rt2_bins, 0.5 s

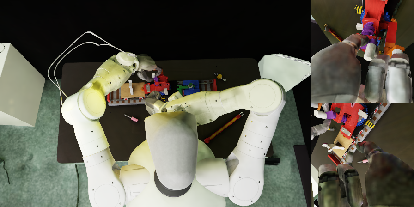R 372 32 254, 65 -14 -75, -21 -98 0, 17, tips -30 -83 197, -26 -104 195, -15 -76 99, 4 -80 92, 22 -87 79. L 514 38 203, -23 -23 -94, 71 -70 -1, 15, tips -31 92 191, -30 115 191, -12 79 97, 5 80 91, 24 86 80. Camera 3 52 1301, 32 -1 -95, -7 -100 -1

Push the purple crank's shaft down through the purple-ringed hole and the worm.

0 128 128 128 128 128 128 201 128 128 128 128 128 128 128 128 128 128 128 128 128 128 128 130 130 129 128 128 128 175 126 125 130 127 131 129 128 128 128 128 128 128 128 128 128
